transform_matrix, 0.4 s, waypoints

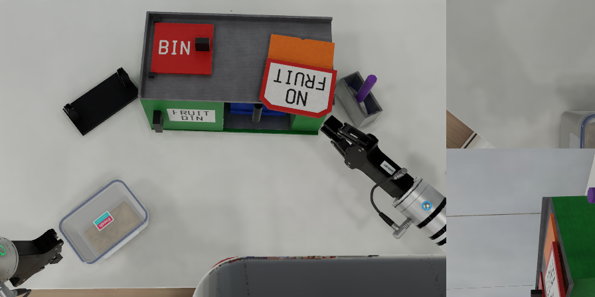R 351 -123 140, 72 70 -1, -1 -1 -100, 18. L 177 292 86, 13 -16 -98, 65 -73 21, 0. Camera 101 44 791, 32 -1 -95, -2 -100 0
right matrix: 0.697 -0.008 0.717 0.351 -0.717 -0.006 0.697 -0.123 -0.001 -1.000 -0.010 0.140; gripper: 0.018
left matrix: 0.748 0.650 0.134 0.177 0.663 -0.732 -0.157 0.292 -0.005 0.207 -0.978 0.086; gripper: 0.000

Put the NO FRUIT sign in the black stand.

right matrix: 0.699 -0.003 0.715 0.374 -0.715 -0.005 0.699 -0.098 0.002 -1.000 -0.006 0.143; gripper: 0.017
left matrix: 0.748 0.650 0.134 0.177 0.664 -0.731 -0.158 0.292 -0.005 0.207 -0.978 0.086
